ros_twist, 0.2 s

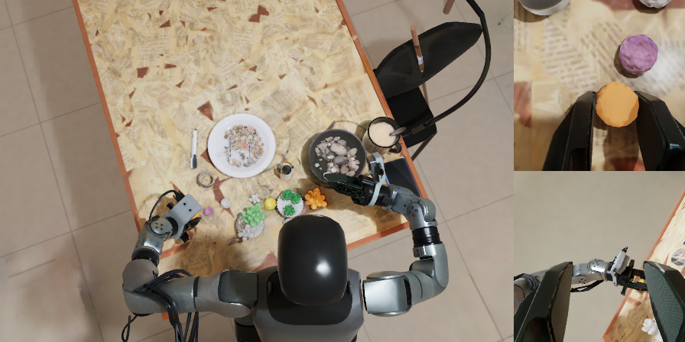R 250 -60 201, 22 96 17, 52 3 -86, 44. L 198 265 13, 41 -45 -79, -74 -68 1, 24. Camera -29 98 1311, 26 1 -97, 2 -100 0

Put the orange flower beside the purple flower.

right_twist: {linear: {x: 0.000, y: 0.000, z: 0.000}, angular: {x: 0.00, y: 0.00, z: 0.00}}
right_gripper: {position: 0.045}
left_twist: {linear: {x: 0.003, y: -0.004, z: 0.008}, angular: {x: -0.02, y: 0.00, z: 0.01}}
left_gripper: {position: 0.000}
